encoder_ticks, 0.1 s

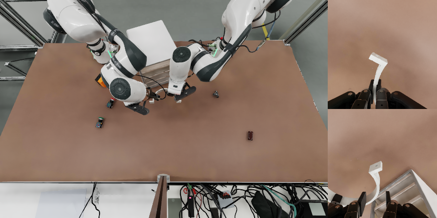R joints 24 38 16 -68 13 94 61, 495 -52 264, -38 18 -91, -42 -91 0, 38. L joints -10 25 -38 -103 18 122 -84, 468 90 205, 0 0 -100, 48 -88 0, 8. Camera 829 30 938, -34 -2 -94, 0 100 -2
2320,2480,2233,1270,2194,3118,2742,38,1939,2327,1616,877,2252,3433,1095,8

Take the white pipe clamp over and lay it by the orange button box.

2321,2474,2234,1244,2195,3138,2739,38,1940,2324,1616,873,2252,3433,1096,0
